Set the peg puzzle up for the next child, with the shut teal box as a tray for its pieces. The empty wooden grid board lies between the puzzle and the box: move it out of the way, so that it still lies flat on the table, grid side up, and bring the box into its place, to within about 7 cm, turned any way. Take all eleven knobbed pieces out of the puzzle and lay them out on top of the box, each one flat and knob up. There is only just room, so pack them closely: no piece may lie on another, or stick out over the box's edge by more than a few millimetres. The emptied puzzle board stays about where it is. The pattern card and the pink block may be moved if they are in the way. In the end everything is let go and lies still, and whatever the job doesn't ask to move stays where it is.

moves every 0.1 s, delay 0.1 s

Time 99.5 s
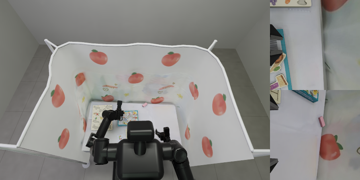C559 R567839343487559580599501515085e591773221 L465857393504588548600500491020e427797298

L464501504500492500500
L464504503500491500500
L465507503500491500500
L466509503500491500500
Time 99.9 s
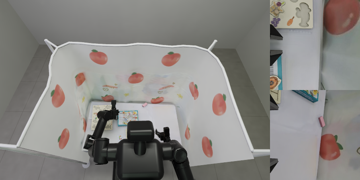C559 R567839343487559580599501515085e591773221 L451858395499587548600500503020e423796296

L468511502499493500500
L474510501499494500500
L478508502500495500500
L488505501
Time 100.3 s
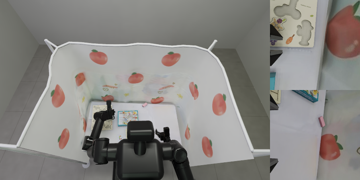C559 R567839343487559580599501515085e591773221 L441862396495588548599499511020e421795295

L489504500500498501500
L490504501500497500500
L489505501500497500500
L491504501
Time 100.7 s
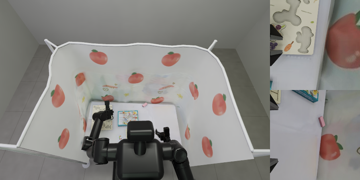C559 R567839343487559580599501515085e591773221 L437864396493588548599500515020e420795295

L492504501500498500500
L493503501
L493503501500498500500
L493502501
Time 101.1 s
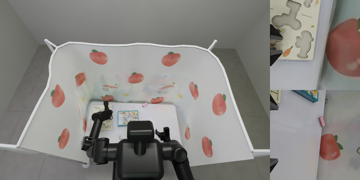C559 R567839343487559580599501515085e591773221 L434865396492588548599500517020e420795295

L495501501
L497500501
L498500501
hold
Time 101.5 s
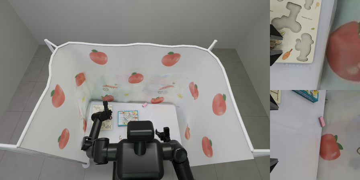C559 R567839343487559580599501515085e591773221 L433866397492588548599500517020e420795295

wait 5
L500503500
L500506499
L501508498
L502508498
L502508498
